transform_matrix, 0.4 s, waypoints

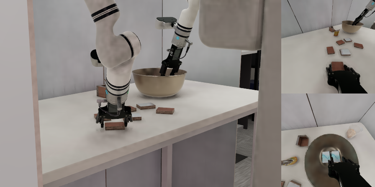R 457 -258 82, 40 -4 -91, -11 -99 0, 46. L 262 209 21, 56 -43 -71, -61 -79 0, 61. Camera -524 913 326, 68 -70 -21, -72 -70 0
right matrix: 0.909 -0.106 0.404 0.457 -0.096 -0.994 -0.043 -0.258 0.407 0.000 -0.914 0.082; gripper: 0.046
left matrix: 0.564 -0.608 0.559 0.262 -0.432 -0.794 -0.428 0.209 0.704 0.000 -0.711 0.021; gripper: 0.061

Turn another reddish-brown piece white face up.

right matrix: 0.909 -0.105 0.404 0.457 -0.095 -0.994 -0.043 -0.258 0.406 0.001 -0.914 0.082; gripper: 0.045
left matrix: 0.561 -0.614 0.555 0.262 -0.435 -0.790 -0.432 0.208 0.704 0.001 -0.710 0.018; gripper: 0.048
